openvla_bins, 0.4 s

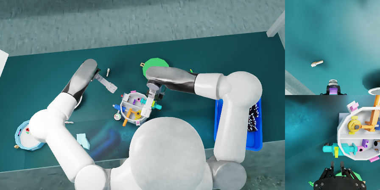R 64 20 1161, 1 36 93, -93 -34 14, 18. L -280 -115 1290, -9 2 100, -59 80 -7, 19. Camera 1260, -1 -36 -93

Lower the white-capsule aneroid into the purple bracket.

128 128 128 128 128 128 65 136 160 106 126 158 78 0
